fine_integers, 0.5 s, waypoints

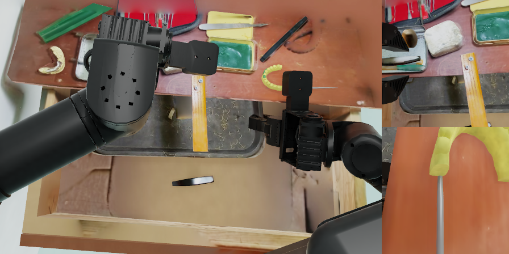R 232 -98 50, 28 10 -95, -30 -94 -19, 18. L 389 129 237, 11 6 -99, -88 46 -7, 41. Camera 213 135 1056, 6 -8 -100, -34 -94 5
23175,-9817,5012,-29269,4921,-4016,1752,38947,12931,23678,-15679,25769,-38,4120

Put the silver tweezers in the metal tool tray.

23946,-7897,3546,-28800,4810,-4181,0,21495,14116,13117,-17980,24299,-2167,2784
